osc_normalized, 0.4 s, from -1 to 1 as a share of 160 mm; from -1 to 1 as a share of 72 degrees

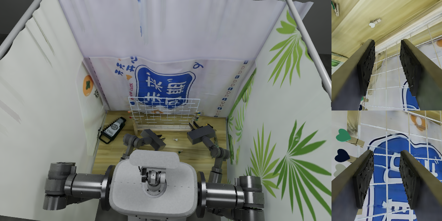R 532 -210 256, 81 37 -46, -42 91 -1, 26. L 451 -2 170, 49 -42 -77, 66 75 1, 26. Camera -159 -36 1514, 53 1 -85, 7 -100 2

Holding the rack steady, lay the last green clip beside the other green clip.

[-0.005, -0.001, -0.006, 0.003, 0.001, 0.001, 0.46, 0.159, 0.546, 0.429, -0.009, -0.020, 0.270, 0.44]
